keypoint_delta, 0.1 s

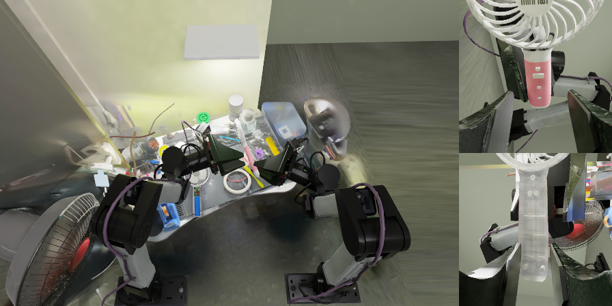R 75 669 322, -90 -11 41, -14 99 -5, 30. L 23 669 347, 95 -10 30, -9 -99 -4, 55. Camera 860, -1 88 48, 100 1 0

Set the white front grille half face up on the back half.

R500500500496529499504471501 L514502507499507504498497501
